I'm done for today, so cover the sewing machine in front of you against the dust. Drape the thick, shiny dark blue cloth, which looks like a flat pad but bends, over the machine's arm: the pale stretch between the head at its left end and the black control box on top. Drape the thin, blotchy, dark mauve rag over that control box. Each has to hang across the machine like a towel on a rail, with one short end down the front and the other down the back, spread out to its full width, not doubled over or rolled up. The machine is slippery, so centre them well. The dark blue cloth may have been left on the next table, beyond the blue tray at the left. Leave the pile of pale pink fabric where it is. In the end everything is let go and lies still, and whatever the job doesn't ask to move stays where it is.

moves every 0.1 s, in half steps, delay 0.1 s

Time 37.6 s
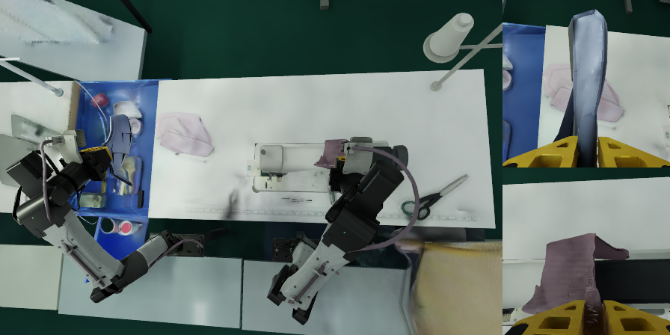C578 R534695279501574567600503495008 L377691290520569570598479493009

R503460487517496494492
R499462488515496494492
R491462488515496494492
R487460489515494494492
R487460489517496494492
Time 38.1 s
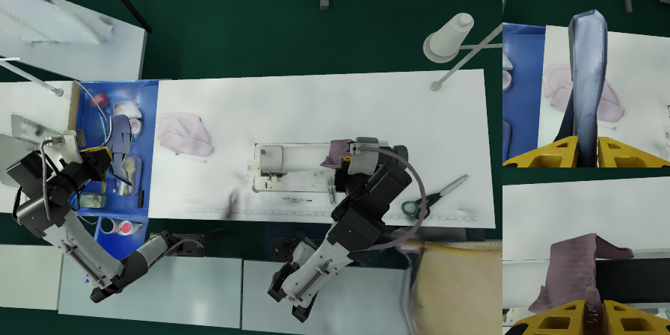C578 R536695279501574567600503495008 L377691290520569570598479493009

R487460489517496494492
R489460488515496494492
R489462488515496492492
R487470489513496493492
R492484492507498496492
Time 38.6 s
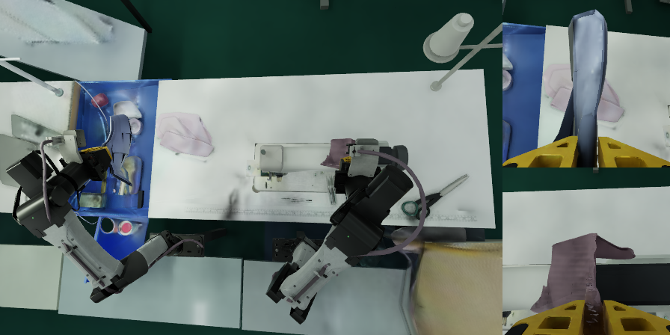C578 R535691278502570571600501497008 L377691290520569570598479493009

R498494499
R505502505
R505504505
R505504505
R505506503
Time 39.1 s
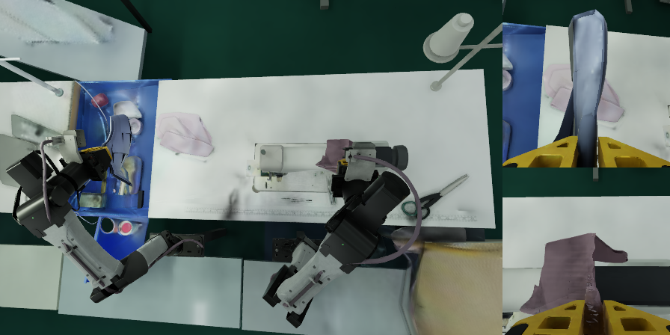C578 R534690277502569573600500497008 L377691290520569570598479493009

R505506503
R502504501
R502504501
hold
hold
